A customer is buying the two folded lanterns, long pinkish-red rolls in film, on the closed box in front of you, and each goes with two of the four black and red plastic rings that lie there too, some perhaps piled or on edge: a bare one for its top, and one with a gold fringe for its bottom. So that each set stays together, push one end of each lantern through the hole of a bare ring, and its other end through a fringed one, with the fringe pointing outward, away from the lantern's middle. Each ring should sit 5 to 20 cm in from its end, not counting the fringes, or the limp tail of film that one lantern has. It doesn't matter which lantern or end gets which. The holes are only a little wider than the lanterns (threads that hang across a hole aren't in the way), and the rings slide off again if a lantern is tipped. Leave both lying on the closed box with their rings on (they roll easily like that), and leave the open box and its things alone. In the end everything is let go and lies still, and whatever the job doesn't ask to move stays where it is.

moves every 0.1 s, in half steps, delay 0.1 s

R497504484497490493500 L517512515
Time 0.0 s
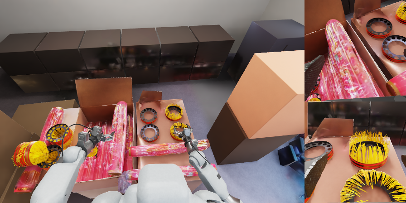C550 R555747397483524596598501518101e622760255 L430713366524558578596499470100e421623230

R494508471493480487500 L536524530500504500500
R497510464490470479500e593378487 L563542545496512501500
R497510464487464476500e601346497 L574550555494516501500
R502508465489464474500 L584554566494518501477
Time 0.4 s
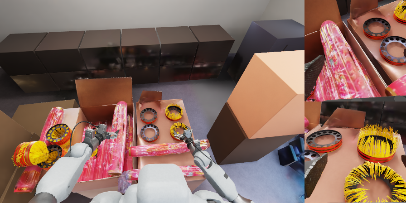C550 R553749391469532590593493535101e632746253 L437718372527559576594500467100e417622240

R502512467489466474500 L589558571494518503477
R502512467487466474500e547360510 L591560572494520503462
R504510469487464474500e536370516 L591560572494520501474
R502512469489464474500 L589560575494520501463
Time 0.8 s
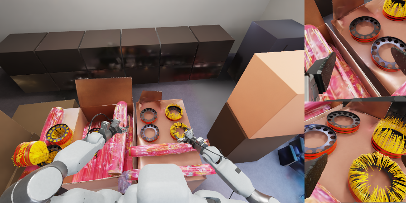C550 R552751383453546575578482560101e644719254 L454729386535562570589500455068e413623266

R504514469487466476500 L589560575494520503474
R502510469487466476500 L589560575494518503476
R505508471489466474500 L589558575496518503487
R503508471489464474500 L590558577496520501493
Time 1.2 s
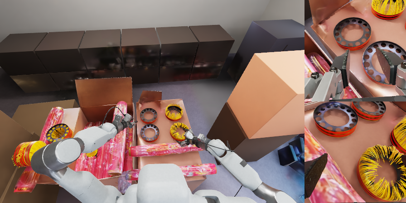C550 R551754375445561557556477580101e646702259 L472741401543565563583500444034e417628293

R501508471489464476500 L588558577494520501500
R503510471489464476500 L584558576494518503500
R502514469487464474500 L583556574496518503500
R501514471487464474500 L575554565498516502500
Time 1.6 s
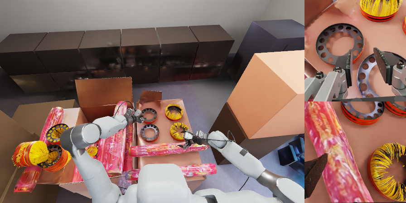C550 R550755368444575536528477593101e644681268 L489752415550568554574499433030e427637314

R499516472487464476500 L564552559498514500500e524568571
R495524474489464476500 L554548547496510501500e511564557
R492526479489464476500 L545542542498506500500
R489530486491476483500 L537536532
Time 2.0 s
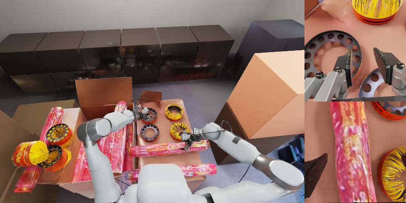C550 R549759361452586514499483598101e636664281 L501762426553570548568498427030e432649327

R489532496496488491500 L526536521
R493522497497496496500 L512522510e488530514
R496506499 L505508505e483518505
L503496504
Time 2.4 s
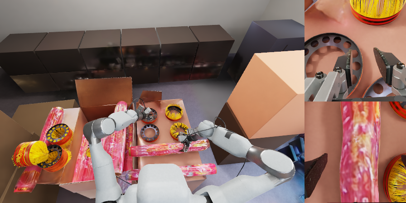C550 R548764360456590508489486598101e631659289 L505768429553570547567499426030e435655332

hold
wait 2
R490520500 L504522501
R478542500 L508544500
R469562498 L513562502
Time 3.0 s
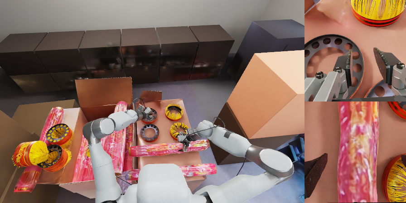C550 R546766361456589508490486598101e630659291 L505770430554570548567499426030e434658333

R465570496 L515564505e497556525
R469566496500498498500 L514554510e490554522
R473560497 L514544508
R477546498 L509530506
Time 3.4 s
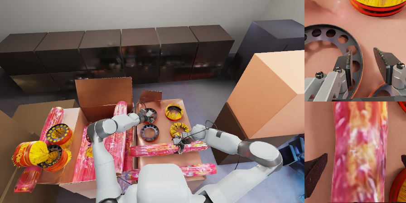C550 R540778361457590509489485598101e626661301 L508781431554570547567499426030e434666338

R481540497 L507524505
R486526501 L507516505e487526505
R492518500 L505512503e480524504
R494510501500500500460 L504506501500500498471
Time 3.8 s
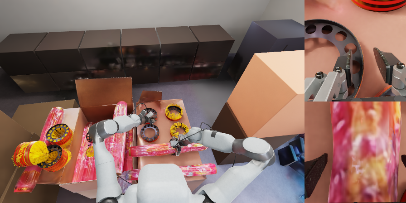C550 R537785361457590508489486598101e623663306 L509786432553570547567499426030e434671339

R494510501500500500460 L502506502500500500471
R496506501500500500460 L500504502500500500481
R501502504500500500460 Le492508500
R500502502500500500460 Le492508500
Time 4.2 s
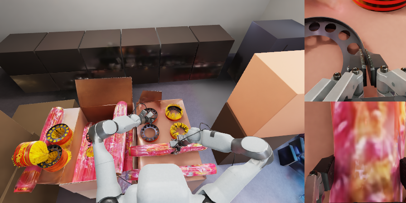C550 R536787361457590508489486598070e623664308 L509787432554570547567499426004e432673339

R498502502500500500460
R498502502500500500460
hold
R500492502 L499478494
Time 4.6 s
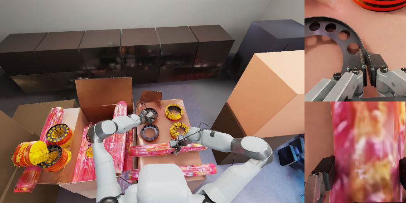C550 R536787361457590507489487598068e623664308 L509787432554570547567499426003e431673339

R501484504 L496452491498500498498
R502474502 L486420478492492481498
R503464504 L474402468489486465498
R509458502 L459408447484484456498
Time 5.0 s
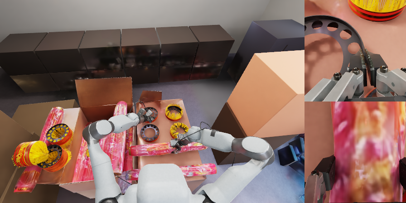C550 R537784361457590507488487598068e623663306 L508776429558567546569490429003e424669335

R514456501502502502490 L459414432481482451498
R525456501502504502490 L453420425480480449498
R533458500500506502490 L452424419482482448498
R543464500502506502490 L450430416482482448498
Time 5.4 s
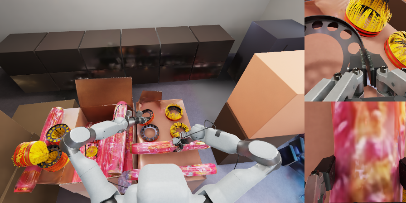C550 R540776361457590508490487599068e626661300 L498760416572551548569457442003e402668320

R547472499502506500490 L447436414480482449498
R546480497500506500490 L444444411480482449498
R547484499500506502490 L444448411480482449498
R545486500 L442456407480480449498e428546375
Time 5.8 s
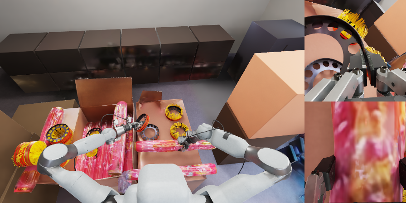C550 R549771360457590509494487599068e632662291 L486748400580530553555427459003e382675299

R543486502502504502490 L442458407480480449498e438558363
R537484503502504502490 L441468405481482451498
R535484502502506502490 L439472406482482448498
R526480499 L444478411483482452498
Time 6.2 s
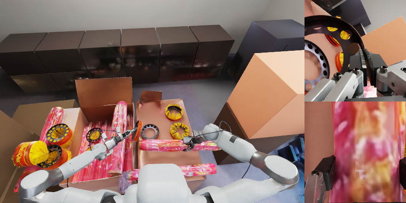C550 R558769359456589511497487599068e636665283 L473741382579510561529407477003e370690270

R520476496 L450480418484482456498
R502476498502502500490 L462474430491486463498
R489478498 L470476438495490472498
R481482495 L491486451497494486498
